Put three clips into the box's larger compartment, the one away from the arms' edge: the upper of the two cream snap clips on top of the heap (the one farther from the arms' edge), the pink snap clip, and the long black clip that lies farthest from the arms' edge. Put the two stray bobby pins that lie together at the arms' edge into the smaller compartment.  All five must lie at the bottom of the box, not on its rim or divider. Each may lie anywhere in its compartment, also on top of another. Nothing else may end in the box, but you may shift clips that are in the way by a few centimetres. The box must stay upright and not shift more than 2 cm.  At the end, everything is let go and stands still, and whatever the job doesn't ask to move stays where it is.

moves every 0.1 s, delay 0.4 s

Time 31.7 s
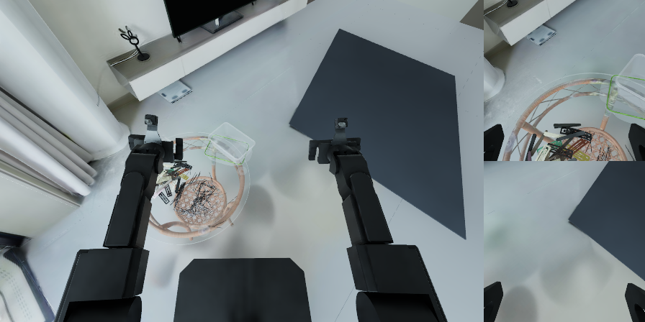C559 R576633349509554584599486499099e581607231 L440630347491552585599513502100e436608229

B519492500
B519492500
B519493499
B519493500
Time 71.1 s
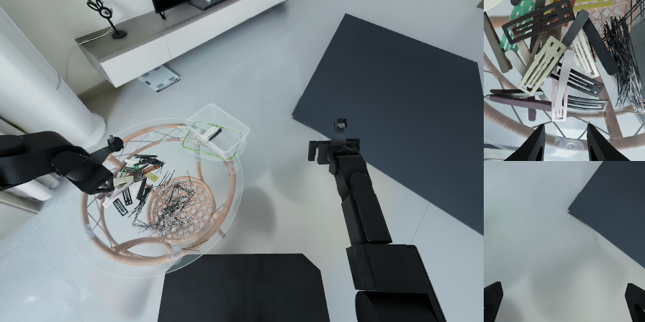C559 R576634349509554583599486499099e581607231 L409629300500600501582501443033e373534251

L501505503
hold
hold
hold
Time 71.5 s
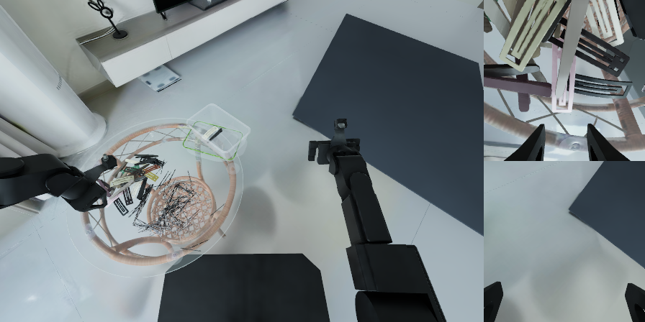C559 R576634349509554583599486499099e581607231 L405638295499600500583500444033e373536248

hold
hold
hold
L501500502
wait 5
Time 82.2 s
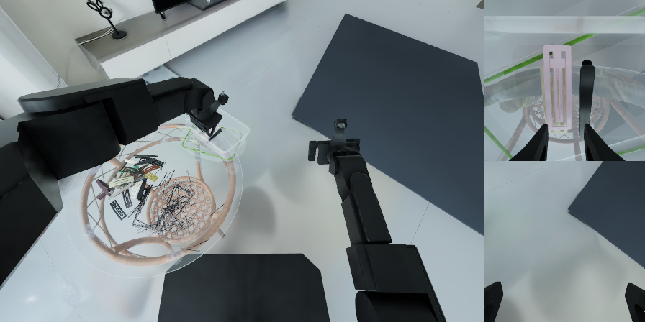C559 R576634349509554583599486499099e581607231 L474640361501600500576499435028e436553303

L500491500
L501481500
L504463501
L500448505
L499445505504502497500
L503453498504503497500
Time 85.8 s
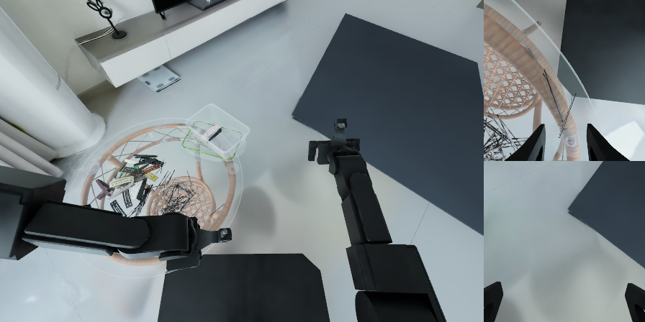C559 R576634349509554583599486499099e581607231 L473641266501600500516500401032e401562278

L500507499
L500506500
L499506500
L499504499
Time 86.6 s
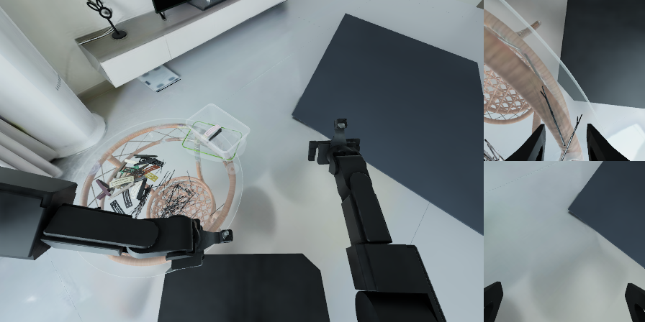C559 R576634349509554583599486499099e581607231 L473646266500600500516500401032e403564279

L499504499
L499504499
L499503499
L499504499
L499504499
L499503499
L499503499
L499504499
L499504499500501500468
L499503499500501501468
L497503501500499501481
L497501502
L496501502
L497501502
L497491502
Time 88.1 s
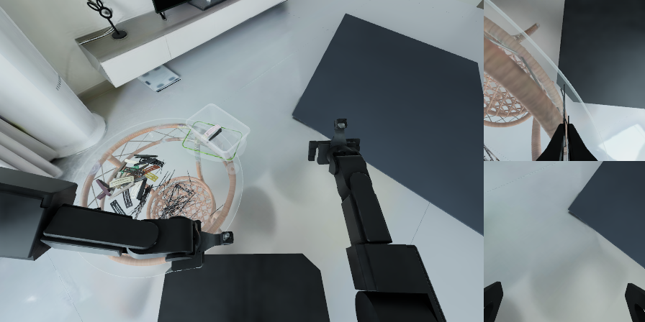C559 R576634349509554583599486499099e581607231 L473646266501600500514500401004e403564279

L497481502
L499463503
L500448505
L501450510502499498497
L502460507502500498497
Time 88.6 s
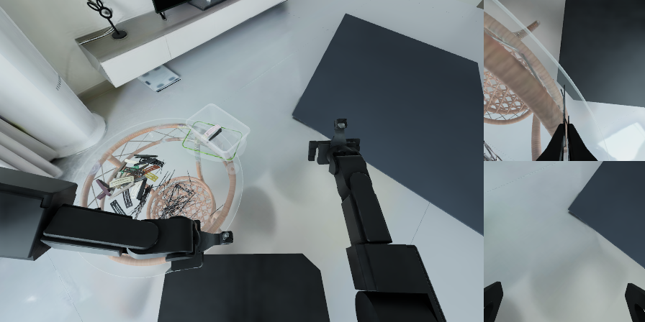C559 R576634349509554583599486499099e581607231 L473645265499600499514500401004e403563279

L501477505
L499487505
L498493506
L497494506
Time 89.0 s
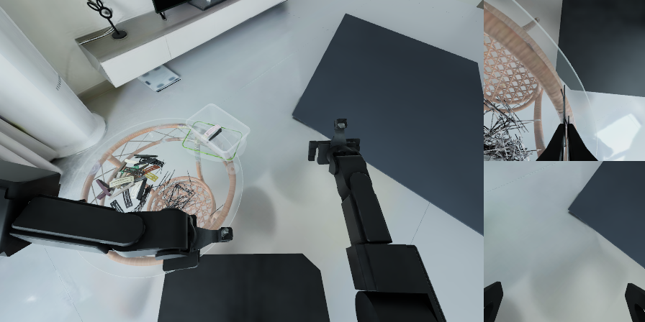C559 R576634349509554583599486499099e581607231 L473630265499600499514499401004e400558280

L497494506
L497494506
L499495505
L500497503
hold
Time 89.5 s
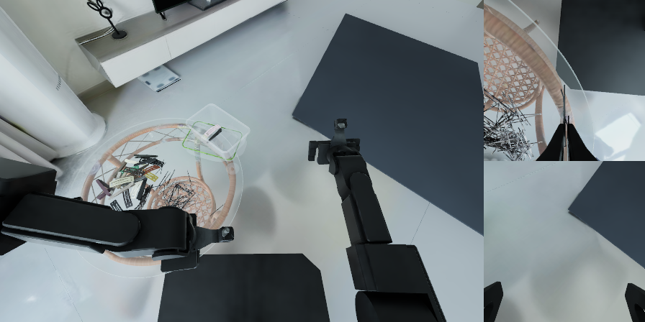C559 R576634349509554583599486499099e581607231 L473628265499600499514499401004e400557280

hold
hold
hold
hold
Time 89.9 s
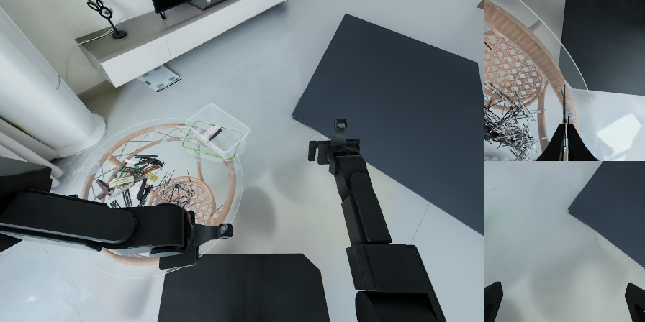C559 R576634349509554583599486499099e581607231 L473627266500600500514500401004e399556280

L502496508
L505492517
L510485537
L513482547
L516486557504496500497e516474526
L516491555503492500497e518478524
L516496559502488501497
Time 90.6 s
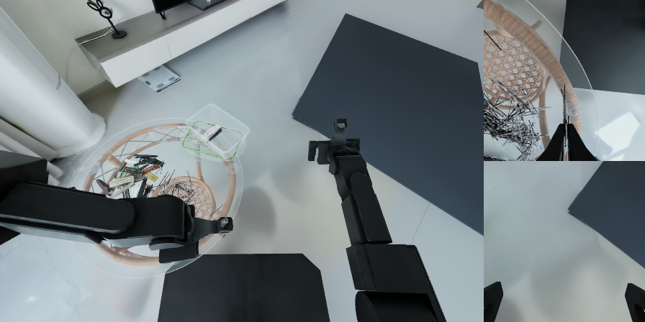C559 R576634349509554583599486499099e581607231 L473623270500600497515497401004e400551283

L518501564501483501497
L520502572503480501497
L520503574503480501497
L519503572502480501497e533494521
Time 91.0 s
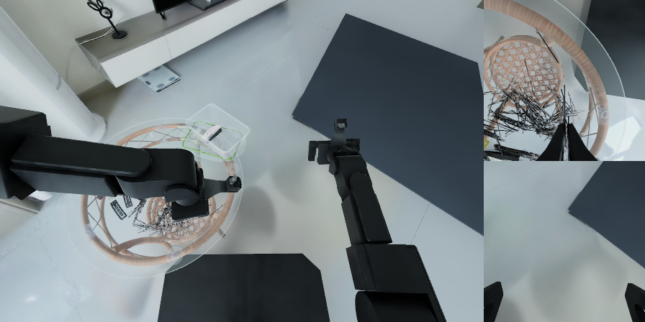C559 R576634349509554583599486499099e581607231 L478617290500600498524498403004e404544291

L518503573501479501497e537494522
L517502574502480501497
L517504572502479501497
L514506559501481501497
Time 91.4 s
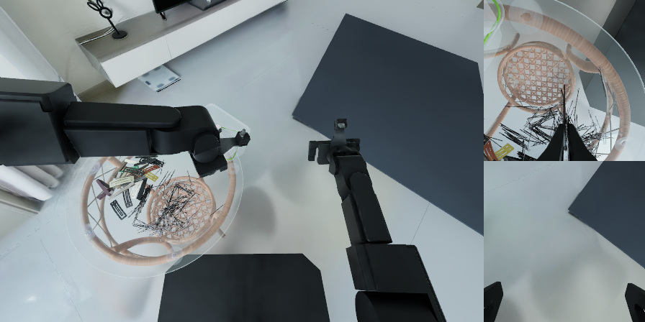C559 R576634349509554583599486499099e581607231 L485617315501600498549498413004e414542297

L513505550501484501497
L508514533500490501497e530502509
L505523522500495501497e526505506
L500537510500498502497
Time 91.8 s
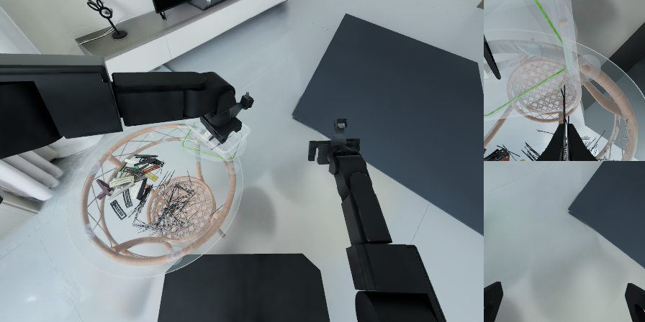C559 R576634349509554583599486499099e581607231 L491618340501600500570499428004e426541304

L499548502
L499551493498499503497
L499547490497500503497
L501534494
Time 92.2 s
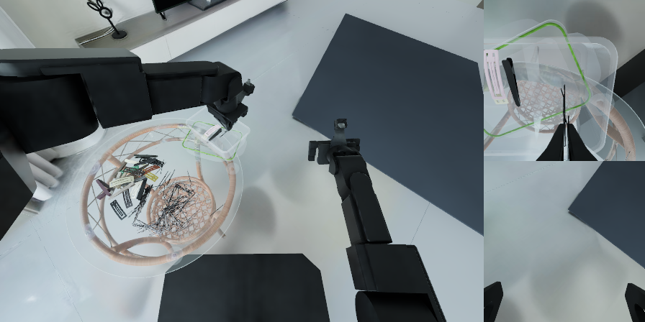C559 R576634349509554583599486499099e581607231 L494622352502600502576500435004e436543306

L500529497
L500522495499500502514
L501517493499501502509
L502511493499501502507
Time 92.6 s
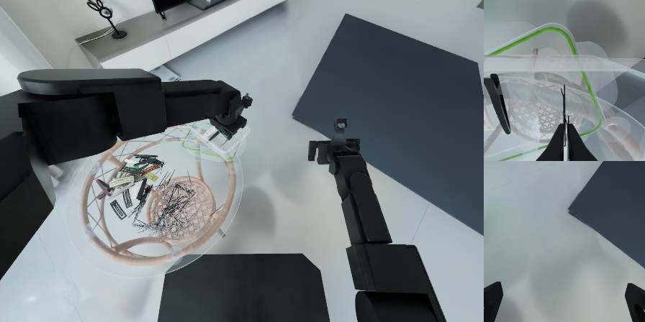C559 R576634349509554583599486499099e581607231 L493635351502600501577499436004e440549306

L503510494
L503510494
L503510494
L502509494
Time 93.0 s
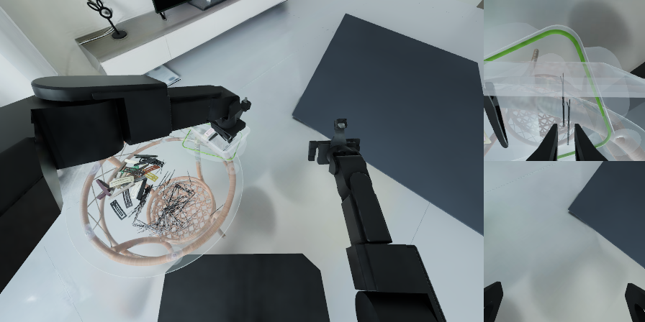C559 R576634349509554583599486499099e581607231 L493638351502600501577499436013e442551306

L500506496
L500503499
hold
hold
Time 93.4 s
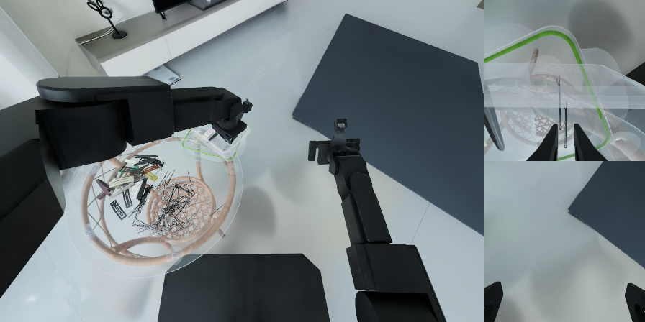C559 R576634349509554583599486499099e581607231 L494640350501600500577500436013e443551306

hold
hold
hold
L500491500
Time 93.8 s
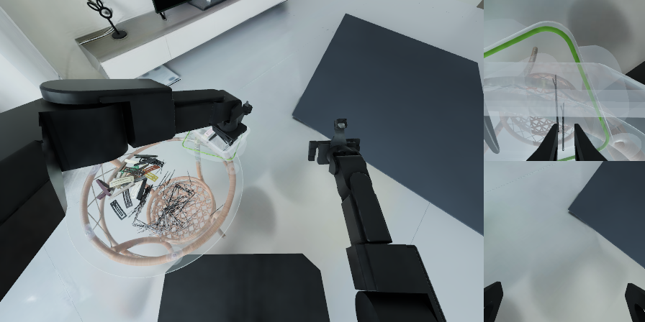C559 R576634349509554583599486499099e581607231 L494641350500600500577500436013e443551305

L500482499
L501464501
L499449506
L497440510503500498500
L500440508503500497500
L503453503502501497500
L502463503501501498500
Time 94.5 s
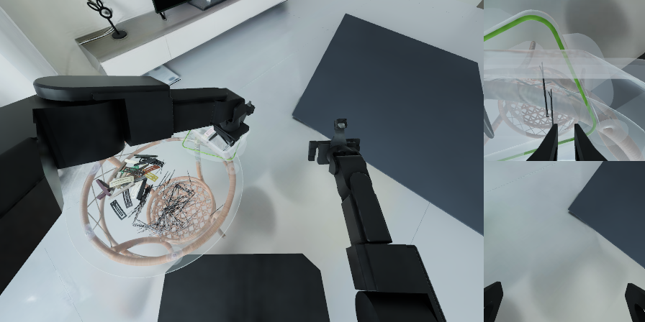C559 R576634349509554583599486499099e581607231 L494633348498600498576500435013e441548306

L499478503
L498486505
L497491504
L497491504
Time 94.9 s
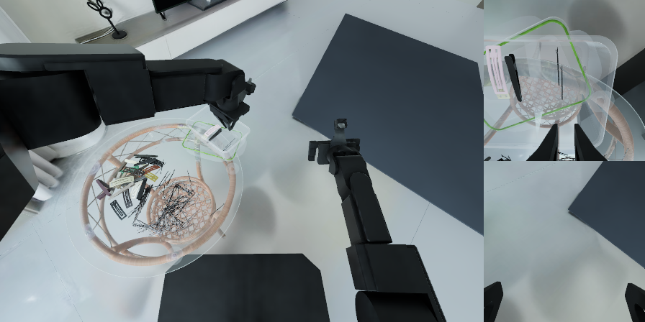C559 R576634349509554583599486499099e581607231 L494617349498600499576500435013e436540307

L497491504
L497492504
L498493504
L499495502
L500498501
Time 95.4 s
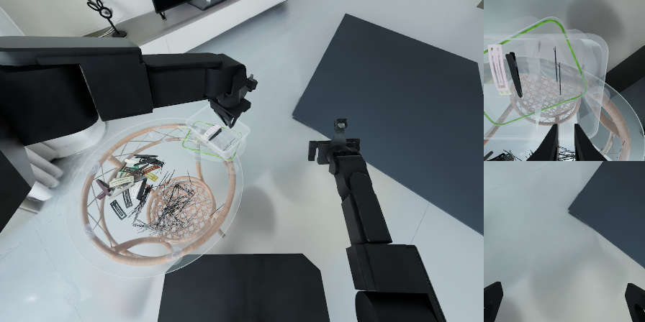C559 R576634349509554583599486499099e581607231 L494615349499600499576500435013e435538308

hold
hold
hold
hold
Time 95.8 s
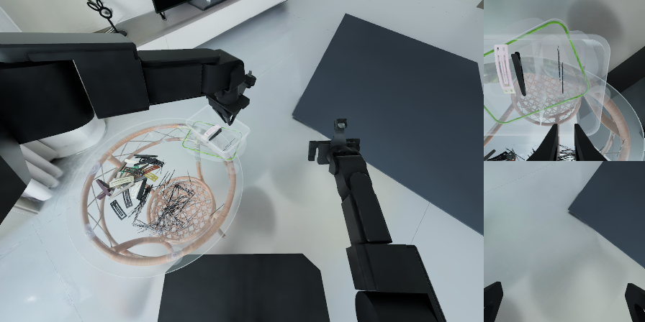C559 R576634349509554583599486499099e581607231 L494613350500600500576500435013e434537307

hold
hold
hold
hold
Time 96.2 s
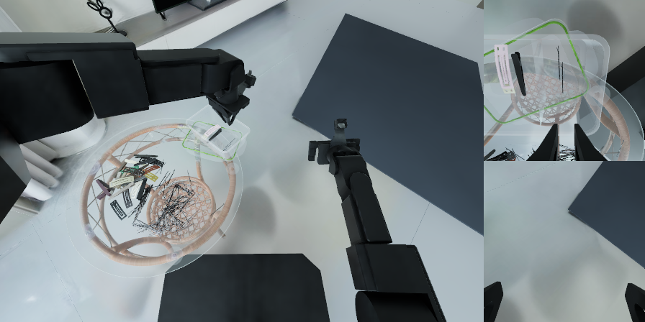C559 R576634349509554583599486499099e581607231 L494613350500600500576500435013e434537307

hold
hold
hold
hold
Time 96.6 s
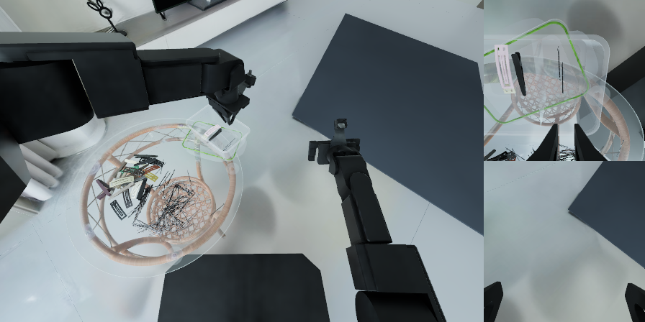C559 R576634349509554583599486499099e581607231 L494613350500600500576500435013e434537307

hold
hold
hold
hold
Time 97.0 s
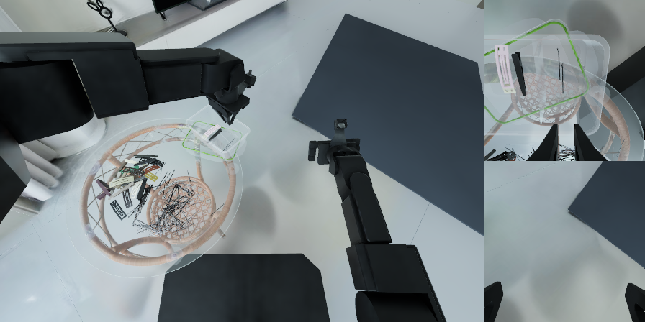C559 R576634349509554583599486499099e581607231 L494613350500600500576500435013e434537307

done
